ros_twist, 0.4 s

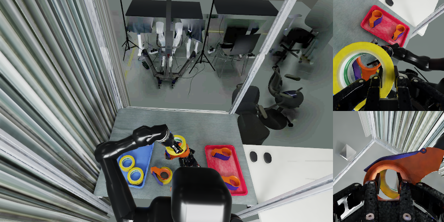R 385 -13 344, 31 54 78, -83 56 -5, 32. L 337 9 453, 3 -56 -83, -83 -48 29, 23. Camera -67 69 1284, 62 3 -78, 6 -100 2

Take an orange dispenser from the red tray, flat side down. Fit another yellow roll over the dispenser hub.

right_twist: {linear: {x: 0.000, y: 0.000, z: 0.000}, angular: {x: 0.00, y: 0.00, z: 0.00}}
right_gripper: {position: 0.072}
left_twist: {linear: {x: -0.006, y: -0.075, z: -0.029}, angular: {x: -0.04, y: 0.08, z: -0.03}}
left_gripper: {position: 0.000}
